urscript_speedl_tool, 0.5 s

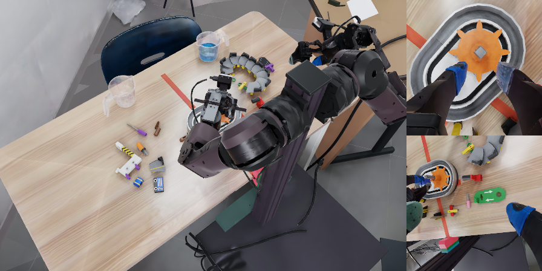R 302 853 802, -52 80 30, 84 42 34, 93. L 60 1023 752, 12 87 49, 97 1 -24, 33. Camera 1105, 0 85 53, 100 0 0

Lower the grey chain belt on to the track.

speedl(in_tool([0.000, 0.000, 0.000, 0.00, 0.00, 0.00]), a=5) # right
rq_move(11) # right
speedl(in_tool([-0.002, -0.003, -0.004, 0.00, 0.00, 0.00]), a=5) # left
rq_move(155) # left
